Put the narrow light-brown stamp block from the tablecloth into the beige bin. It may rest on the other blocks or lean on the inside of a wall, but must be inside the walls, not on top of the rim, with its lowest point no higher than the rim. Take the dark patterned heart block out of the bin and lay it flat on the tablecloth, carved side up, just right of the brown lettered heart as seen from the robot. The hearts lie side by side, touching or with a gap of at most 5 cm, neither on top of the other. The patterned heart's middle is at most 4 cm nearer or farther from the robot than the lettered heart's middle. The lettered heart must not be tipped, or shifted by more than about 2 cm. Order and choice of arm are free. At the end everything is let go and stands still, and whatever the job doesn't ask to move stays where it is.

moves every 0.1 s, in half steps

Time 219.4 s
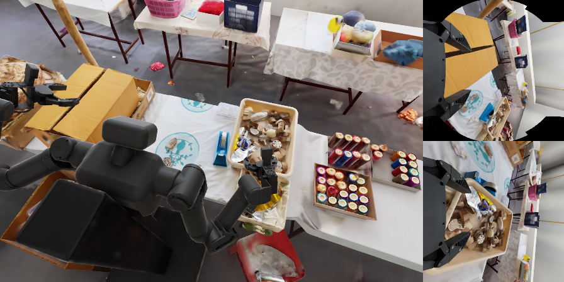C558 R559757387495559581600498507108e497748291 L348692432555558560573502432108e301691329

R475500501498486494500
R447502501495470491500
R436504501494464490500
R438506500494466490500e526472451
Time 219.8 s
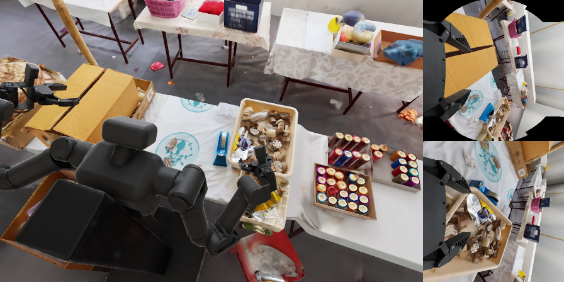C558 R549757388483561577596492527108e498746286 L348692432555558560573502432108e301691329

R436506501494466490500e532468449
R438508496491464488500
R437508499491464488500
R436506501494464490500
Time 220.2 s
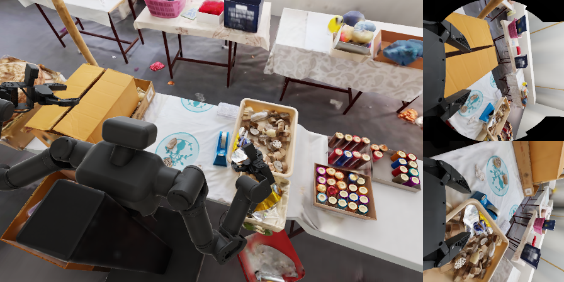C558 R537757388470567568585486551108e504741279 L348692432555558560573502432108e301691329

R434504502494464490500
R436504501494464490500e541470480
R435504504494464490500e549466483
R436508501493464488500
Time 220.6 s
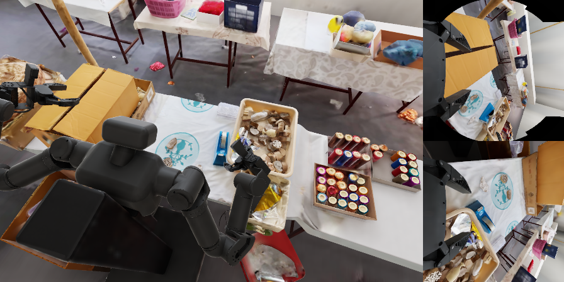C558 R524758389459572557568483571108e512736277 L348692432555558560573502432108e301691329

R434508506493464488500
R433510511494464490500
R432508518494464490500
R433508520494464490500e569464533
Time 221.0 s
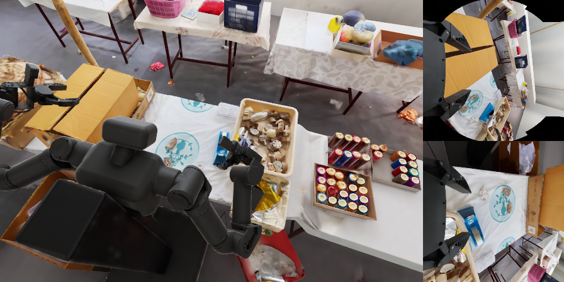C558 R510760391452577542547482587108e521732282 L348692432555558560573502432108e301691329

R432510524496464489500e572462543
R435514525495466487500
R456508519495478493500
R460508524497480493500
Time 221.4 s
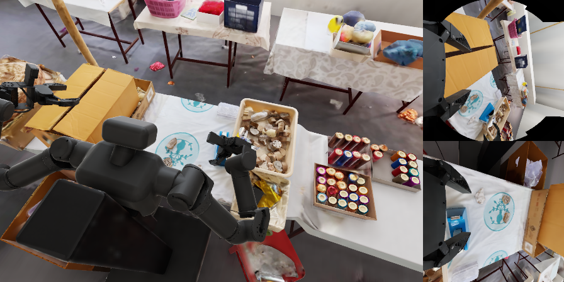C558 R498762396451582529527482595108e532727291 L348692432555558560573502432108e301691329

R450512532496474491500
R455510528497478493500
R457508532497478493500
R448514537495476493500e518494585
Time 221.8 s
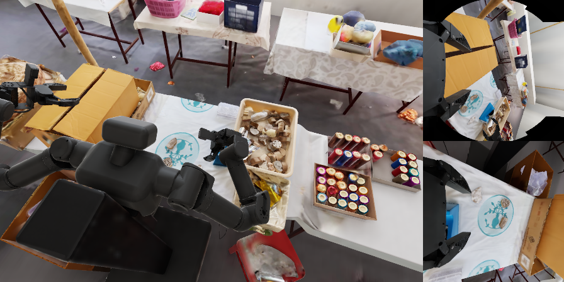C558 R488764401451585519510484598108e536727305 L348692432555558560573502432108e301691329

R449512539497476493500e513494583
R453510540497476493500
R446512543497474493500
R448510542498478494500
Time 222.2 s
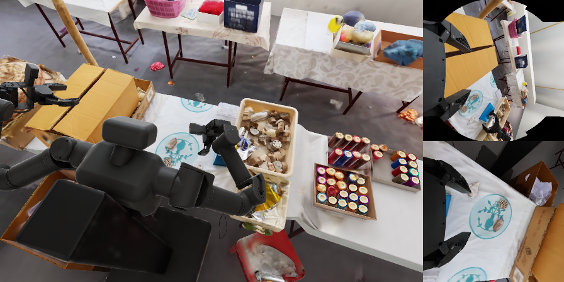C558 R478767409453588508492487599108e535727322 L348692432555558560573502432108e301691329

R447510540497476493500e488494584
R446514543497474493500e486486591
R449510539499476492500
R449512539497478493500
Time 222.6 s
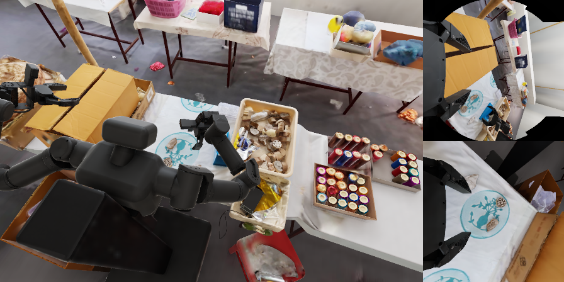C558 R468770417457590498475490596108e531726339 L348692432555558560573502432108e301691329

R445514541497476493500
R449512539497476493500e474472581
R449512539497476493500e472462584
R455512543498476490500
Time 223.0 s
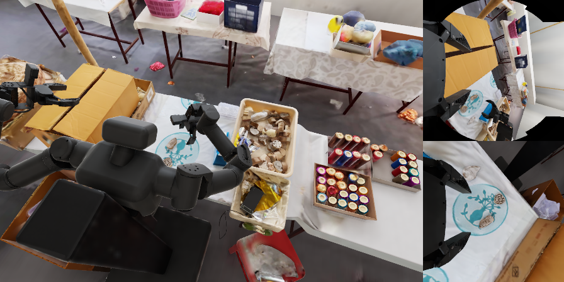C558 R457773424463592489458494590108e525722354 L348692432555558560573502432108e301691329

R452510538497478493500
R472506522498488494500
R479506519499490496500e485468538
R479508519499488496500e485462540
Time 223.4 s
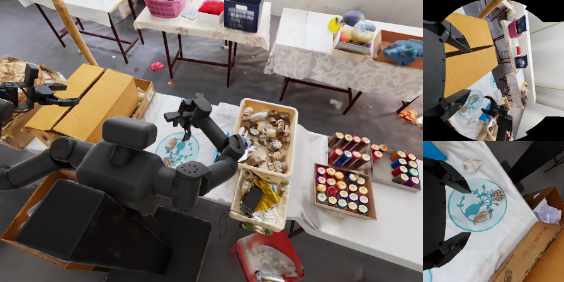C558 R451775429467593484448497586108e518719364 L348692432555558560573502432108e301691329

R480504521500490494500
R481504516499492496500
R485504510499492496500
R488504509499494498500e492472523
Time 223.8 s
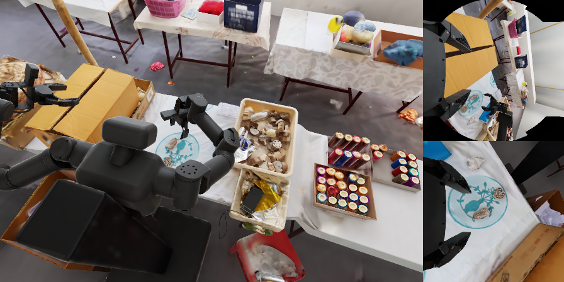C558 R447776432470593481443498582108e514715369 L348692432555558560573502432108e301691329

R490502508e497468520
R499502509500496496500
R497502508
R491502505499496498500
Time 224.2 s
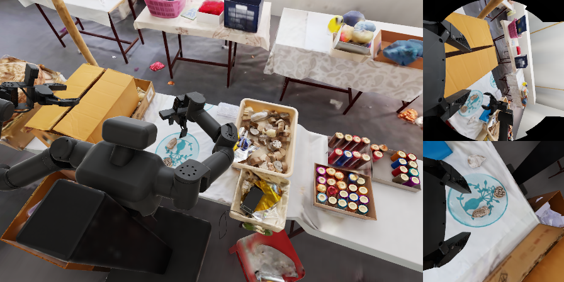C558 R446776433472594481441499581108e513711372 L348692432555558560573502432108e301691329

R491504505e489478517
R495502504499498498500e495474515
R503500503
hold
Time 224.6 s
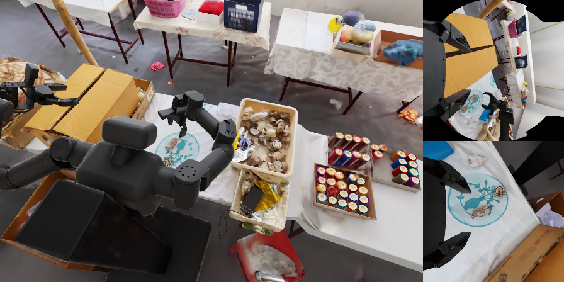C558 R445776434473594480440500580108e512708374 L348692432555558560573502432108e301691329

hold
hold
hold
R494514496500486500460
R491530488498472501460
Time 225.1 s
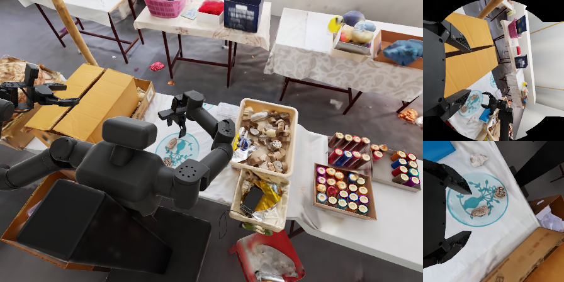C558 R444778433474594478435499576095e510708375 L348692432555558560573502432108e301691329

R492538486498468501460
R493538488500470500473
R492540486499470498489
R492540484499468498500e450494521
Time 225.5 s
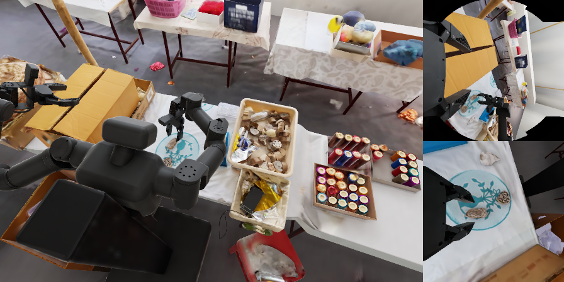C558 R442786430479594472419499558061e502709378 L348692432555558560573502432108e301691329

R492540486499480498500e465496514
R500532494499494498500
R499528492
R499524492500498500500
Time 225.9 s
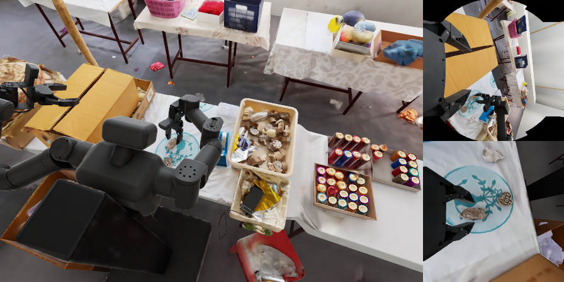C558 R441791429481594471415499553061e497709380 L348692432555558560573502432108e301691329

R498520490
R500516494
R498514494499498498500
R498512494
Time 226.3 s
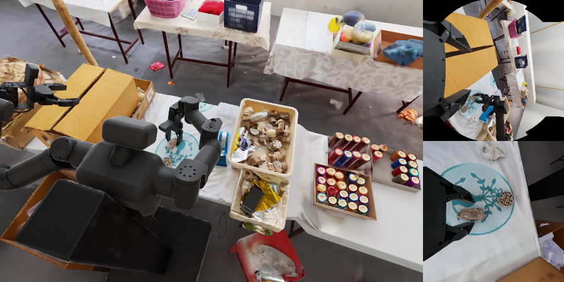C558 R440794428482594471415500552061e496710379 L348692432555558560573502432108e301691329

R498512494
R500514496
R500512496500498500500
R500508496500498500460
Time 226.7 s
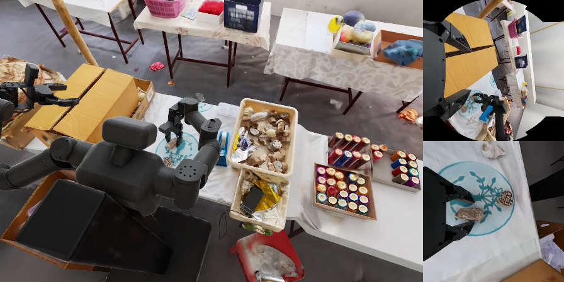C558 R440796427482594471414499552056e495711379 L348692432555558560573502432108e301691329

R499504498500500500460
R499504498500500500460
R501504497500500500462
R502502499500500500462
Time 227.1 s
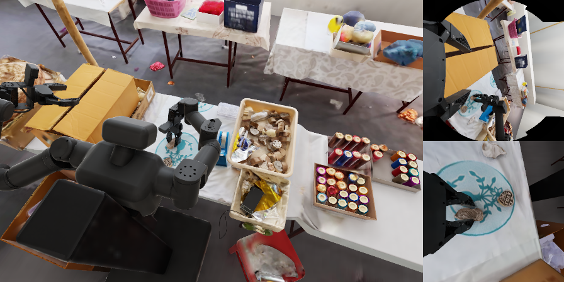C558 R440796427482594471414499551039e496711379 L348692432555558560573502432108e301691329

R502502499500500500462
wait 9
R511472500500504500490
R520442501500506500490
R539432502503520503490
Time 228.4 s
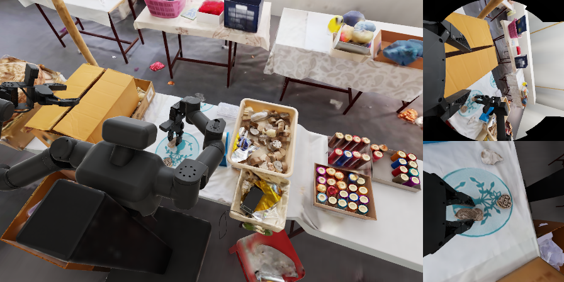C558 R443790426481594472417500556039e503710377 L348692432555558560573502432108e301691329

R555438498506532504490
R567444491503536503490
R562444489504534505490
R560446489504534505490
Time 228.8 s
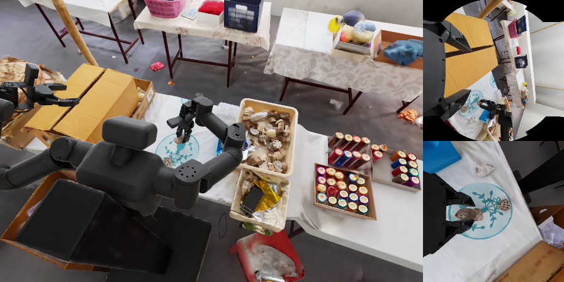C558 R457780425473594480434497575039e524706367 L348692432555558560573502432108e301691329

R565448490504536505490
R563448491506536504490
R564448488506536504490
R558450488505536502490
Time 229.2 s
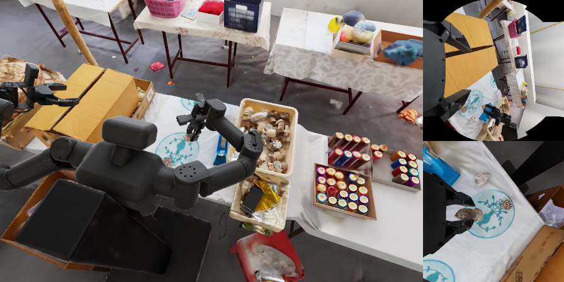C558 R471770423467594492458493590039e538702353 L348692432555558560573502432108e301691329

R555454492505536502490
R548456492505534502490
R552456490507536502490
R550456491507536502490e528490444
